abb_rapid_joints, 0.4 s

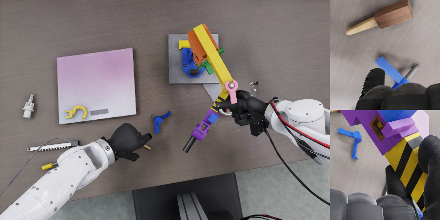R joints -8 -22 -20 -114 113 24 -16, 409 -105 223, 48 88 0, -3 1 100, 24, tips 11 -124 195, 14 -160 189, -3 -123 118, 10 -123 107, 23 -120 99. L joints 19 -29 29 -101 29 -13 5, 336 143 67, -39 -28 -87, 81 -55 -19, 47, tips -33 111 200, -28 169 199, -27 122 116, -12 121 111, 6 120 104. Camera 347 50 1167, 8 -1 -100, -16 -99 0
T_ROB_R: MoveAbsJ [-8.1,-21.5,-19.7,-113.6,113.0,24.3,-15.6], vmax, fine, tool0;
T_ROB_R: g_MoveTo 23.6;
T_ROB_R: Set_thumb [11.2,-123.5,194.9];
T_ROB_R: Set_index [14.5,-160.2,189.5];
T_ROB_R: Set_middle [-2.5,-122.6,118.2];
T_ROB_R: Set_ring [10.1,-123.0,107.3];
T_ROB_R: Set_little [23.4,-120.4,99.0];
T_ROB_L: MoveAbsJ [18.6,-29.4,29.0,-101.0,28.7,-13.1,5.2], vmax, fine, tool0;
T_ROB_L: g_MoveTo 46.9;
T_ROB_L: Set_thumb [-32.7,111.0,199.8];
T_ROB_L: Set_index [-27.5,169.0,198.9];
T_ROB_L: Set_middle [-27.4,122.3,116.5];
T_ROB_L: Set_ring [-11.8,120.6,111.4];
T_ROB_L: Set_little [6.1,119.5,103.6];

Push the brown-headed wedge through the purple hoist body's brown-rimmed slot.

T_ROB_R: g_MoveTo 0.0;
T_ROB_R: Set_thumb [10.4,-123.6,195.1];
T_ROB_R: Set_index [14.4,-160.4,189.6];
T_ROB_R: Set_little [23.5,-120.3,99.1];
T_ROB_L: MoveAbsJ [19.9,-27.8,30.7,-102.5,39.7,-8.6,10.7], vmax, fine, tool0;
T_ROB_L: g_MoveTo 49.7;
T_ROB_L: Set_thumb [-32.6,111.0,199.8];
T_ROB_L: Set_index [-27.4,168.9,198.8];
T_ROB_L: Set_middle [-27.5,122.3,116.4];
